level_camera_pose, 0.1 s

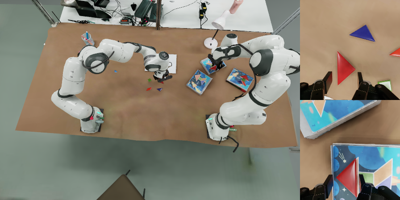R 604 1131 683, 8 99 -14, -47 16 87, 51. L 91 1131 568, 0 100 1, -93 0 -36, 51. Camera 1172, 0 95 31, 100 0 0
R651783421508599486453516587051 L523783392500600501407500464051

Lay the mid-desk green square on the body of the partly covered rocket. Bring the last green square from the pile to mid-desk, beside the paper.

R651780421508599486453516587051 L514779393500600500409500459039
